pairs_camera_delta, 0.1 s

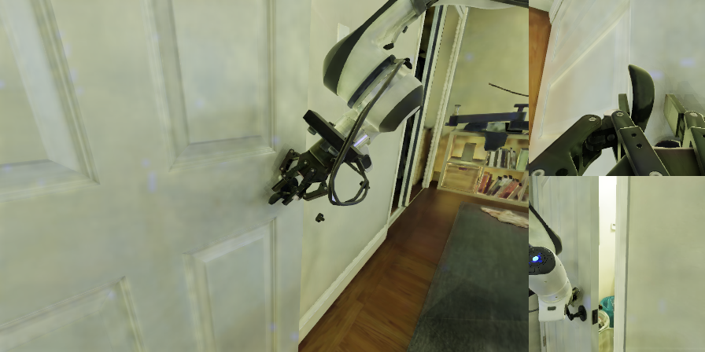R 42 43 514, -73 67 17, -54 -70 46, 38. Camera 343, -3 -95 -31

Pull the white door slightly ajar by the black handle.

position x=-10 y=-2 z=-3 rotation rx=-2.0 ry=+0.1 rz=+1.4 grip=+9
